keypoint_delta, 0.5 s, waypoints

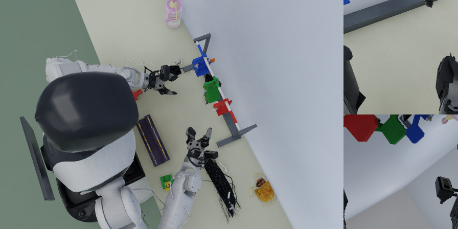R 141 1082 219, 29 9 95, -72 68 15, 100. L 26 1143 450, 94 34 -2, -3 0 -100, 70. Camera 1330, 1 97 25, 100 -1 0

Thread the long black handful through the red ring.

R560504415499640495469612408 L500500500500500496500500505
